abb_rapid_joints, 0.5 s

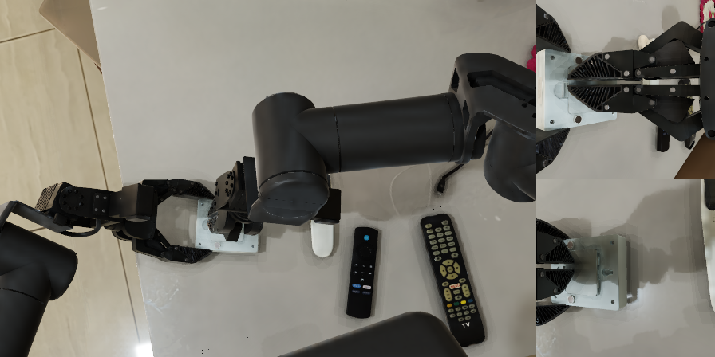R joints -70 -17 88 -98 92 -68 23, 331 83 46, 9 31 -95, -96 28 0, 6. L joints -21 42 -42 -83 8 -10 -72, 333 95 15, -23 -79 -57, -96 28 0, 82. Camera 157 44 1074, 21 -5 -98, -23 -97 0
T_ROB_R: MoveAbsJ [-70.3,-17.1,87.5,-98.5,91.7,-68.0,23.3], vmax, fine, tool0;
T_ROB_R: g_MoveTo 6.1;
T_ROB_L: MoveAbsJ [-20.6,42.0,-42.1,-82.7,7.7,-9.7,-72.4], vmax, fine, tool0;
T_ROB_L: g_MoveTo 81.5;

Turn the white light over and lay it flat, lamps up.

T_ROB_R: MoveAbsJ [-70.7,-17.2,87.0,-98.8,90.0,-68.8,24.3], vmax, fine, tool0;
T_ROB_R: g_MoveTo 4.5;
T_ROB_L: MoveAbsJ [-20.6,42.1,-42.0,-82.8,7.8,-9.8,-72.4], vmax, fine, tool0;
T_ROB_L: g_MoveTo 41.1;
